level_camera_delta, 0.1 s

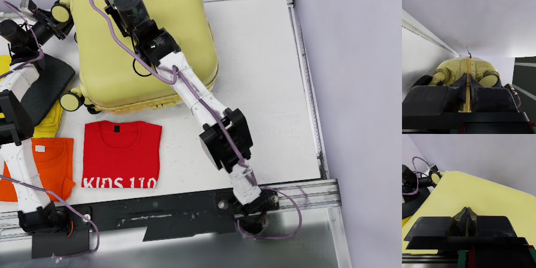R -218 631 466, -55 32 77, 82 -1 58, 0. L -425 767 556, 64 0 77, -3 -100 3, 8. Camera 885, 0 98 20, 100 0 0

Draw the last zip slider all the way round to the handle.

R504529494492500494500 L508499480500508500501
